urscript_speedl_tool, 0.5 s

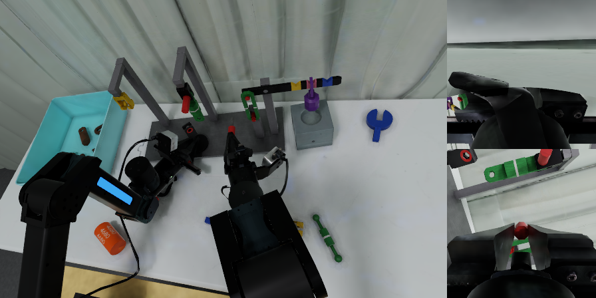R -130 548 353, -22 -5 97, 26 -97 1, 16. L -263 665 443, 59 14 80, -80 0 60, 13. Camera 705, -22 84 50, 97 26 0

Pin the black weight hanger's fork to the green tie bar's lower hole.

speedl(in_tool([0.000, 0.000, 0.000, 0.00, 0.00, 0.00]), a=5) # right
rq_move(255) # right
speedl(in_tool([-0.007, -0.027, 0.032, 0.60, 0.01, 0.08]), a=5) # left
rq_move(255) # left
